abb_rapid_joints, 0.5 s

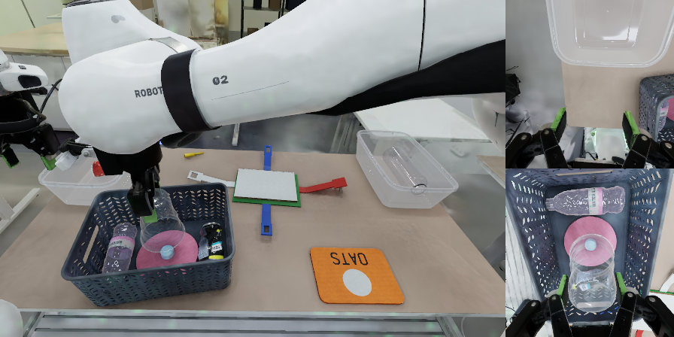R joints 54 21 14 -87 -6 108 -27, 271 202 176, 1 0 -100, 99 16 1, 64. L joints 10 -36 1 -144 2 110 13, 359 483 199, -1 0 -100, -2 -100 0, 73. Camera -82 23 555, 79 -4 -61, -1 -100 5
T_ROB_R: MoveAbsJ [53.9,21.3,14.4,-87.0,-6.3,108.0,-27.4], vmax, fine, tool0;
T_ROB_R: g_MoveTo 64.4;
T_ROB_L: MoveAbsJ [9.6,-35.9,1.1,-144.2,2.1,110.2,12.7], vmax, fine, tool0;
T_ROB_L: g_MoveTo 73.1;

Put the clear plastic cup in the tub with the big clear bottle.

T_ROB_R: MoveAbsJ [52.4,17.2,14.3,-78.6,-4.4,95.6,-26.4], vmax, fine, tool0;
T_ROB_L: g_MoveTo 73.3;
